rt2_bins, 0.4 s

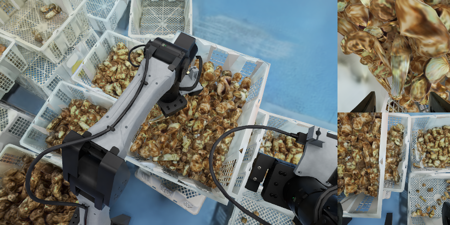R 272 -191 687, 47 0 -88, -1 -100 0, 98. L 396 86 517, 0 1 -100, -65 -76 0, 51. Camera 160 3 1119, 34 11 -93, 33 -94 1

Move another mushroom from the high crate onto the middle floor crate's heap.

0 128 128 128 128 128 128 0 128 130 101 129 130 128 121
